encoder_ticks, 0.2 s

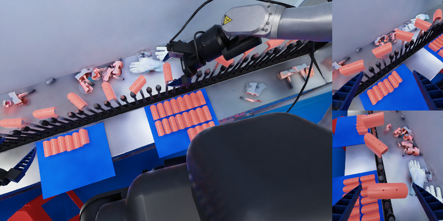R joints 61 -158 -58 -98 7 -32 7, 414 -13 251, 7 70 -71, 100 -9 0, 102. L joints 46 58 67 -96 -55 -79 -25, 244 510 315, 71 -40 -57, -50 -87 -1, 102. Camera 124 66 843, 23 -6 -97, -23 -97 0
2743,256,1383,935,2133,1684,2133,102,2569,2714,2805,955,1426,1155,1759,102

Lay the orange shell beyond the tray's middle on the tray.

2744,256,1382,937,2133,1683,2130,67,2569,2714,2805,955,1426,1155,1759,102
